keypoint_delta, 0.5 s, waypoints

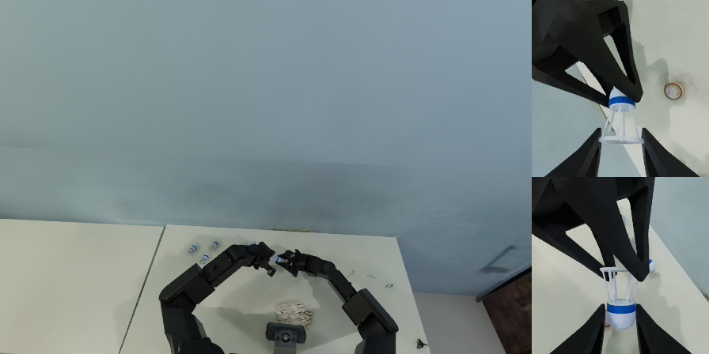R 73 1154 562, -83 41 37, 33 -16 93, 28. L 35 1132 572, 59 72 37, -56 69 -45, 35. Camera 1257, 1 73 68, 100 -1 0

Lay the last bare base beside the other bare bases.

R484495482518533519560531547 L442487509498497502484514500
